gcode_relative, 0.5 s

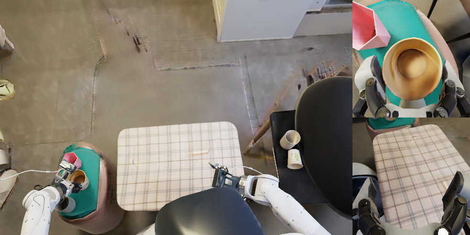R 306 -85 209, 34 87 -37, 94 -34 6, 108. L 375 485 50, 55 -32 -77, -51 -86 0, 94. Camera 58 41 1375, 41 -2 -91, -7 -100 -1

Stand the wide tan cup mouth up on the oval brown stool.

T1 G91 G1 X0.0 Y0.0 Z0.0 A0.0 B0.0 C0.0 S108.8
T2 G91 G1 X-0.4 Y-0.2 Z-9.4 A0.0 B0.0 C0.0 S92.5
